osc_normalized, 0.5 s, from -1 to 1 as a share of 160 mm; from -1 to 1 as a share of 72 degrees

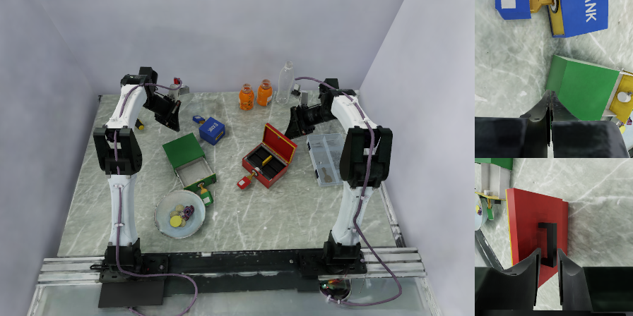R 411 -200 130, 16 74 -65, 55 -62 -56, 19. L 488 199 95, 12 -57 -82, -70 -63 33, 0. Camera -175 -1 952, 52 -2 -85, -3 -100 0

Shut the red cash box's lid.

[-0.204, 0.268, -0.015, -0.392, -0.169, 0.042, 0.59, 0.000, 0.000, 0.000, 0.000, 0.000, 0.000, 1.00]
